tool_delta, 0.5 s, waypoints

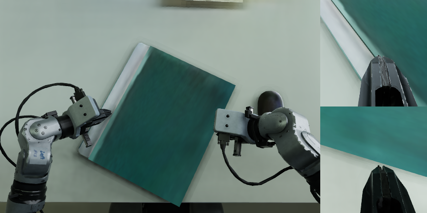R 142 642 73, -50 86 2, 16 7 98, 0. L -132 649 122, 68 63 37, 46 1 -89, 0. Camera 702, 0 98 21, 100 0 0

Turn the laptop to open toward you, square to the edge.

R493629481480486531500 L453586429488489524500
